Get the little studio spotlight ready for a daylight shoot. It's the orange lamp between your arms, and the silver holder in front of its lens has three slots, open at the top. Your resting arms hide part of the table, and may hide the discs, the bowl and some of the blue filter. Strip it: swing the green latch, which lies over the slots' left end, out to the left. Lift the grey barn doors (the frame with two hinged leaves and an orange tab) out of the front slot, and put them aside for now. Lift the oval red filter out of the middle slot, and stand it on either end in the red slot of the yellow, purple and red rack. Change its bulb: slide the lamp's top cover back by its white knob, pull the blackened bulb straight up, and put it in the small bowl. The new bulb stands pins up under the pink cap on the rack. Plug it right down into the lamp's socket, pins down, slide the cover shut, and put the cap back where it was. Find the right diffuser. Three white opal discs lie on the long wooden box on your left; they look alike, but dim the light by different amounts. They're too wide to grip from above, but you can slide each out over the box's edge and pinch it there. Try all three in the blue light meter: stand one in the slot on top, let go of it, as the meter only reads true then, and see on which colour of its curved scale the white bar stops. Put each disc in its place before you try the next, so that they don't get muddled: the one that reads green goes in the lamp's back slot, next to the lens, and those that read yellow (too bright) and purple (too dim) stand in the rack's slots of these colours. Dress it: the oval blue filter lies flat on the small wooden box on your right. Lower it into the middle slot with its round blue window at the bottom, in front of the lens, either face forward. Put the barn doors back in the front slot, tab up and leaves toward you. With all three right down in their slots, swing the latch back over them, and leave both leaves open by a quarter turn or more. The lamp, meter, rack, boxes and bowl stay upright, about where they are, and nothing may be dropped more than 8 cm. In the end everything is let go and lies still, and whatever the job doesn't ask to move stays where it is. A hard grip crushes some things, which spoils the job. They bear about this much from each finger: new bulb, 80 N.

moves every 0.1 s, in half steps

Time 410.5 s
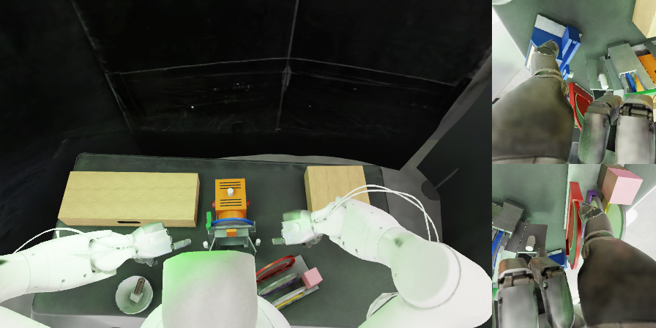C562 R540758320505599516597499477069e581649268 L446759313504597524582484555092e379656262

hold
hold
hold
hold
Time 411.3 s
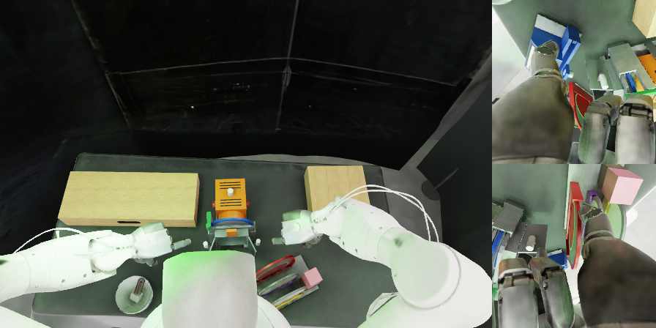C562 R540758320505599516597499477069e581649268 L446759313504597524582484555092e379656262

hold
hold
hold
hold
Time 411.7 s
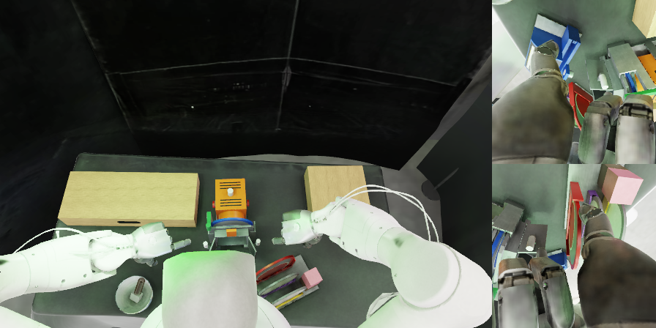C562 R540758320505599516597499477069e581649268 L446759313504597524582484555092e379656262

done
